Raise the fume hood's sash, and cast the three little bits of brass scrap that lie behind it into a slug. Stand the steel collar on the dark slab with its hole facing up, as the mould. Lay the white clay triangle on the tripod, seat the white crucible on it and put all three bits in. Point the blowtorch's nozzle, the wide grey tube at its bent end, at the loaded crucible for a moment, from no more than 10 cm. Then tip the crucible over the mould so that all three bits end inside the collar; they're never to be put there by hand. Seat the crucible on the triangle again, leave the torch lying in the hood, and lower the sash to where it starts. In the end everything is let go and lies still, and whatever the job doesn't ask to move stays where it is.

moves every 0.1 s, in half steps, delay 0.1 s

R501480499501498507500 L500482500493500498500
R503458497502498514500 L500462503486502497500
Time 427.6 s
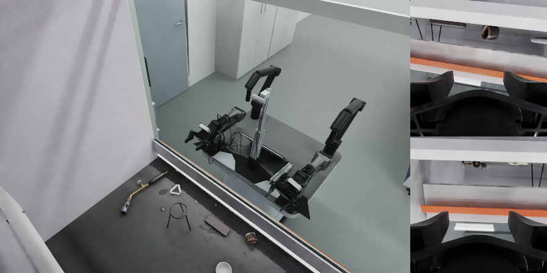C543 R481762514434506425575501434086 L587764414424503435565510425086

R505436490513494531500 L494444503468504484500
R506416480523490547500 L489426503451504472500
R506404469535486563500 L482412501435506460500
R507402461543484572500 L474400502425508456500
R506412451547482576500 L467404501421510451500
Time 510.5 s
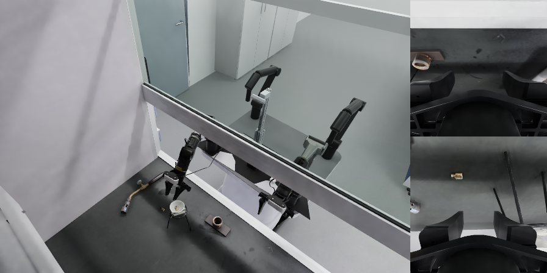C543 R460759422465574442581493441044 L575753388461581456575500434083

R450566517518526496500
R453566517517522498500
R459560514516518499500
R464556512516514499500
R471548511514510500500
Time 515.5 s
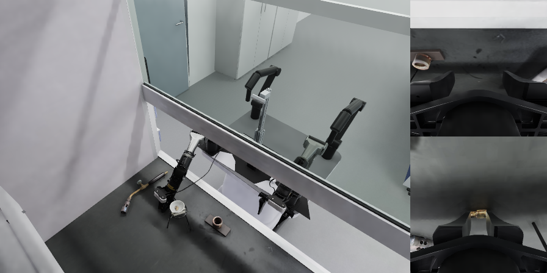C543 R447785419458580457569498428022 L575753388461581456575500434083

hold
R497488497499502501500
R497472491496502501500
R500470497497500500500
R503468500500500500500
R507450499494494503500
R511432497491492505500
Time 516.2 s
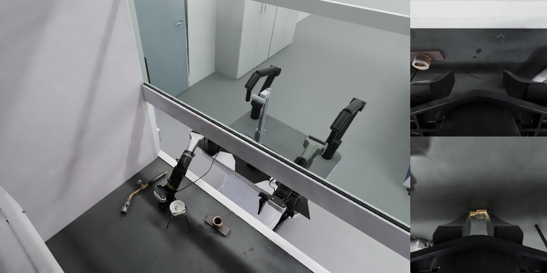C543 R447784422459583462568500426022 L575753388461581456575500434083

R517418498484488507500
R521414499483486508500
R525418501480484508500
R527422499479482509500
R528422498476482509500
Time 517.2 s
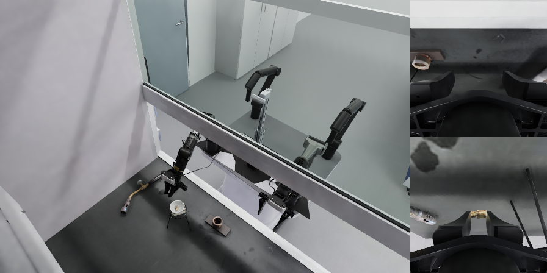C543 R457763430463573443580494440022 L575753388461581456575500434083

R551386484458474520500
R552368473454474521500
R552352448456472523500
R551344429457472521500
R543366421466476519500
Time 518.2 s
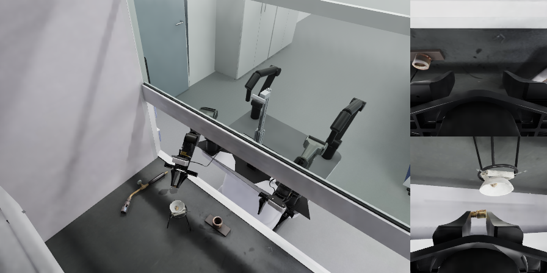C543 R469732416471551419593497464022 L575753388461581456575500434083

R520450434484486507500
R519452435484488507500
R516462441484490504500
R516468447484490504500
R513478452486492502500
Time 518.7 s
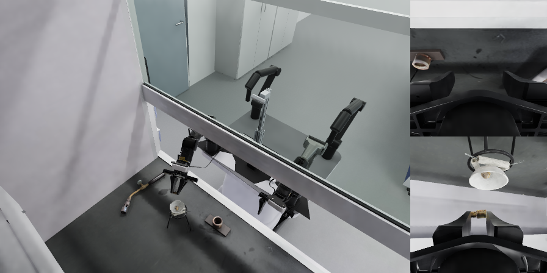C543 R470731407474552418595499470022 L575753388461581456575500434083

R511482456487494501500
R511488465489496500500
R512492472489496500500
R512480478487496501500
R513468479484496501500
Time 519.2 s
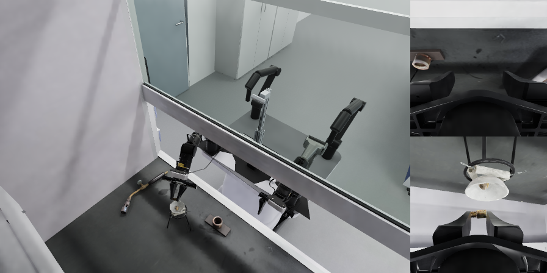C543 R469737404476556420596500471022 L575753388461581456575500434083

R513464479483496502500
R515460481482496501500
R513458482482496501500
R513458482482496501500
R512462483483498502500
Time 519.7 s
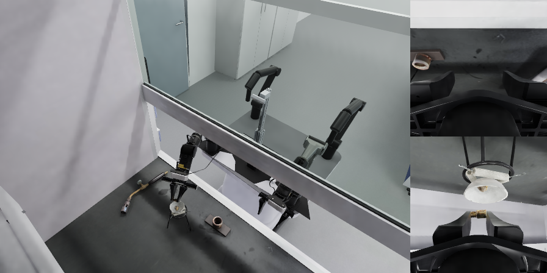C543 R470737403477555420596499472022 L575753388461581456575500434083

R507466487486498502500
R502476493491500503500
R499484499
R497492500
hold
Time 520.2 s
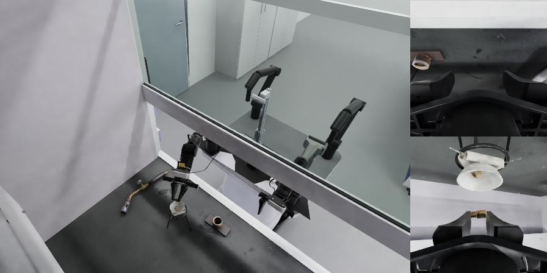C543 R471733401477550416596498473022 L575753388461581456575500434083

hold
hold
R499504501
hold
R500504500
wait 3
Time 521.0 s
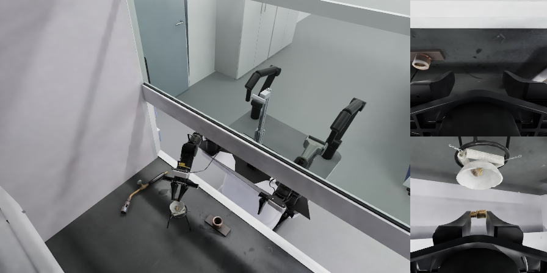C543 R471733401477549416596498472022 L575753388461581456575500434083

R500512500
R500520500
R499538499
R499546499
R500542500
R500534500
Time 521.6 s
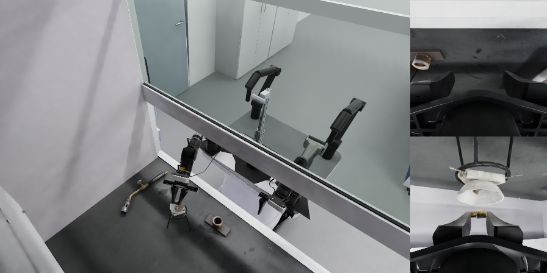C543 R471742400477552418596498472022 L575753388461581456575500434083

R501522501
R501516501
R503508503
R503510503
R503508503
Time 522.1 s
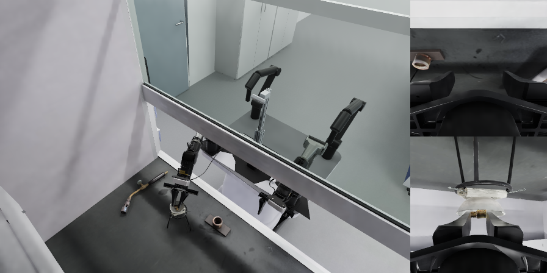C543 R471745400476549416596498472022 L575753388461581456575500434083

R504508504
R504506504
R503506503
R503506503501498499514
R500498503500500500509
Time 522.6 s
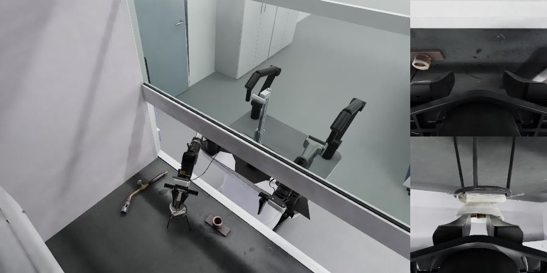C543 R471747400477550416596498472024 L575753388461581456575500434083

hold
R500504500
hold
hold
hold
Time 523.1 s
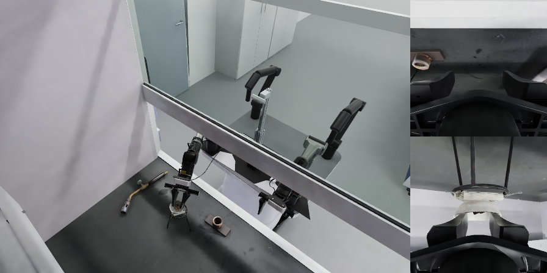C543 R472746400477549416596498473031 L575753388461581456575500434083

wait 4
R499488501497500500500
R500474500496500501500
R503454506
R504436510493498501500
R501440521497500500500
R499448534501502499500
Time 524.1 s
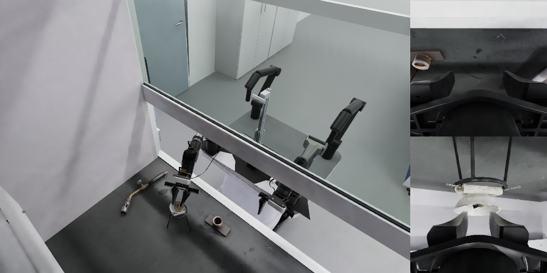C543 R472742402477550417596498473031 L575753388461581456575500434083

R482462548509506497500
R466468560511510495500
R452486562513514493500
R443500562513516493500
R442518558514516492500
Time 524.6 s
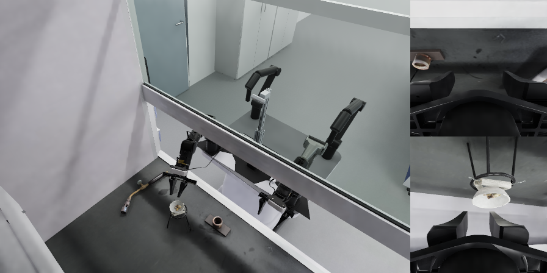C543 R468738411475558422595497468031 L575753388461581456575500434083

R442536558517516492500
R439548561520518492500
R437552562521520491500
R427558572523524489500
R419566580526526487500
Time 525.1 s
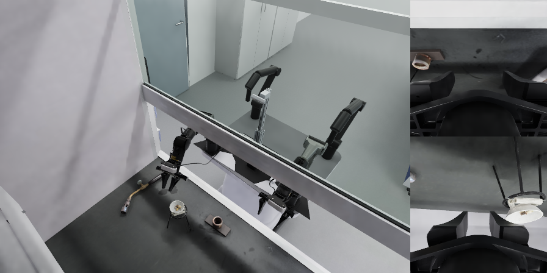C543 R455746425469569434589496454031 L575753388461581456575500434083

R407576594529530484516
R398584605532534481516
R394586606530536480508
R394590603530536480500
R408598595529532478500
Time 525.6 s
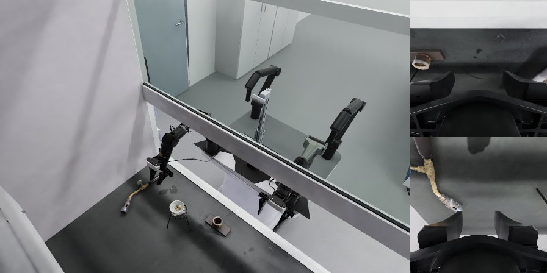C543 R435757445465582454575496434046 L575753388461581456575500434083

R421600586529528478500
R443588562523520484500
R461576543516514488500
R478556523512506492500
R490544512509502495500
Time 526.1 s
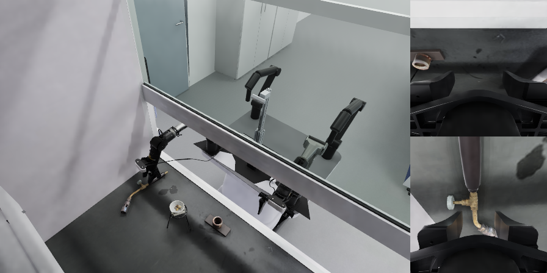C543 R424770456467589468565497424046 L575753388461581456575500434083

R497534508507500496500
R498528510507500496500
R500526511507500496500
R500524511507500496500
R500524511507500496500
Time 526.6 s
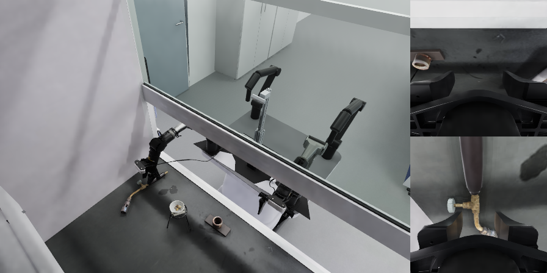C543 R423772455467589468565497424046 L575753388461581456575500434083

R500524511507500496500
R501522510507502496500
R501516507506500497500
R503508506
R504504504
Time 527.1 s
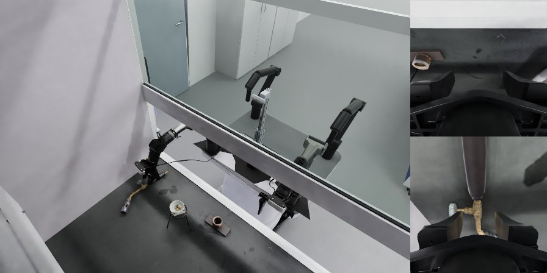C543 R423775456468590470565498424046 L575753388461581456575500434083

R503502503
hold
hold
hold
hold
